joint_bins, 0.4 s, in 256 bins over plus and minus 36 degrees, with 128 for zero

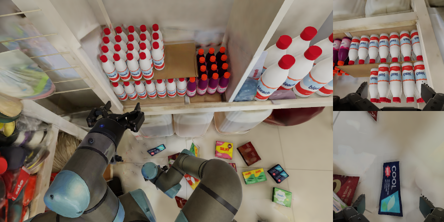R joints 150 -13 81 -158 -91 27, 212 254 56, 0 -1 -100, -55 83 0, 87. L joints -61 -34 -152 -31 66 17, 375 307 731, 84 0 -54, -1 100 -1, 88. Camera 166 111 1253, 36 11 -93, 13 -99 -7

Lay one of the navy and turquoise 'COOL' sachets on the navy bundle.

128 128 128 128 128 128 253 128 128 128 128 128 128 255
